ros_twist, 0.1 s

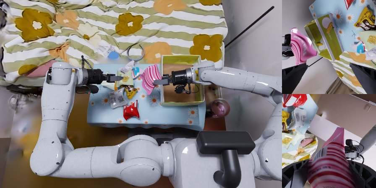R 340 138 293, -9 97 -24, -47 18 87, 57. L 357 326 296, 20 -79 -58, 37 61 -70, 78. Camera 80 203 1061, 24 0 -97, 1 -100 0

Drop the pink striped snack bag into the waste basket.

right_twist: {linear: {x: 0.021, y: -0.202, z: 0.133}, angular: {x: 0.14, y: 0.04, z: -0.43}}
right_gripper: {position: 0.052}
left_twist: {linear: {x: 0.000, y: 0.000, z: 0.000}, angular: {x: 0.00, y: 0.00, z: 0.00}}
left_gripper: {position: 0.079}
